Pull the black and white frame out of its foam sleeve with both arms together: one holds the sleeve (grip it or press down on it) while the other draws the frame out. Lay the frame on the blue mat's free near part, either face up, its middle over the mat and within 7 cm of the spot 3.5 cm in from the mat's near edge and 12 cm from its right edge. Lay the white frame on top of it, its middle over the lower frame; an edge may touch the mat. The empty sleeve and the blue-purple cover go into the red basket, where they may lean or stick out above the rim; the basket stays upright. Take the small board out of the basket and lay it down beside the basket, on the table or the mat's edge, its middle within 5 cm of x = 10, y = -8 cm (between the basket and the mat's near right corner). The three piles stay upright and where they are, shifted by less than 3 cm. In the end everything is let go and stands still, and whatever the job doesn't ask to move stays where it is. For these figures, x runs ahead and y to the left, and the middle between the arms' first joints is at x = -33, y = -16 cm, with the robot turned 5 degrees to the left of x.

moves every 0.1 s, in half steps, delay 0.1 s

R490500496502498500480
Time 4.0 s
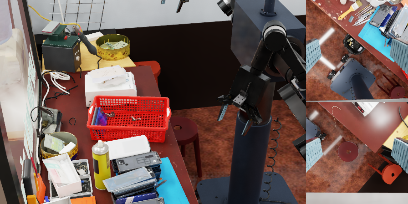C534 R521740812473596496425481563086 L562738568472596494424482562085

R484502497502496498480
R462504487505490495487
R443506478507484493500
R423518463510478491500
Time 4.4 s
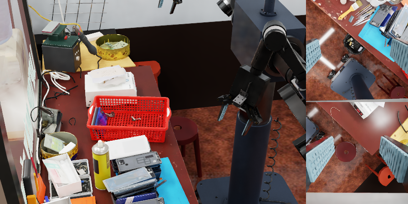C534 R513740809475597497419481556064 L563738568472596494424482563085

R407528450512474492500
R404544435512472490500
R405554425510472490500
R416568419510472490500
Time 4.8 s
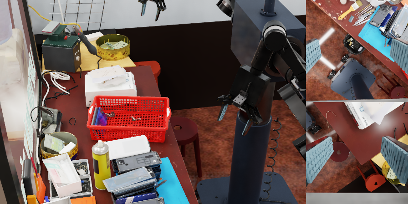C534 R494746797480598500410482539064 L563738568472596494424482563085

R427576417508472491500
R437584414506472491500
R446588412506474491500
R460594412506474491500
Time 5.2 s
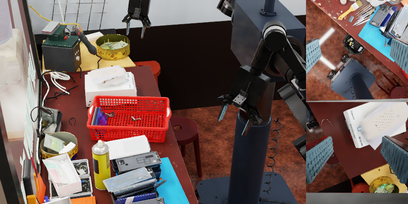C534 R477764777487599501402486515064 L563738568472596494424482563085

R469596409506474491500
R481600411504476490500
R487604407501476492500
R499604409501476492500
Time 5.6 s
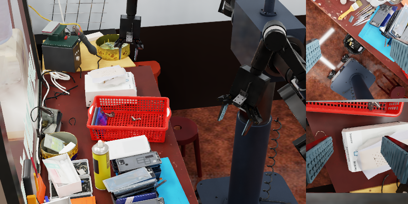C534 R471785757492600501400492495064 L563738568472596494424482563085

R507604410502476490500
R516598416501478492500
R524596417499480492500
R524580433499484494500
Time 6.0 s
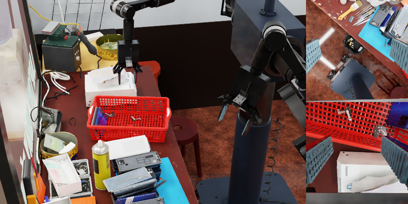C534 R472804740496600500402496480064 L562738568472596494424482563085

R523564447499488494500
R519542469501492496500
R513524482500494498500
R507510495
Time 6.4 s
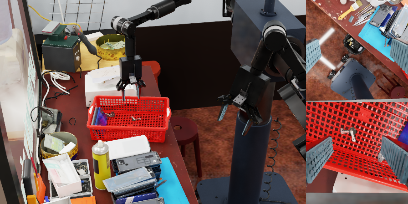C534 R476816729499600499405499470064 L562738568472596494424482563085

R504504503
R501500504
R501500504
R501500504
R501500504
hold
R502508502
R503518505500502500500
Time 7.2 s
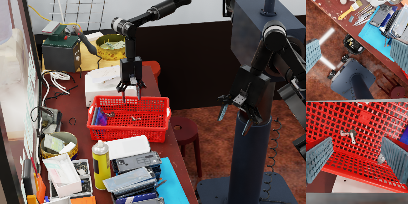C534 R476817729500600499405499470064 L562738568472596494424482563085

R509542506500504500500
R515560509500504500500
R518578511500506498500
R520592512500506498500
